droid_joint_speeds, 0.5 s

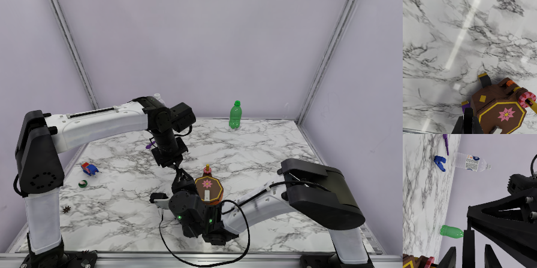R joints 81 122 68 39 67 -87, 225 58 147, 97 24 -10, 5 21 98, 24. L joints -50 111 102 -70 -1 -78, 266 86 152, 13 -12 -98, 46 -87 17, 10. Camera -174 1 659, 77 -1 -64, 0 -100 1

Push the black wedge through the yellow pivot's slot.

[0.00, 0.00, 0.01, -0.02, 0.00, 0.00, 0.75, 0.00, 0.00, 0.00, 0.00, 0.00, 0.00, 1.00]
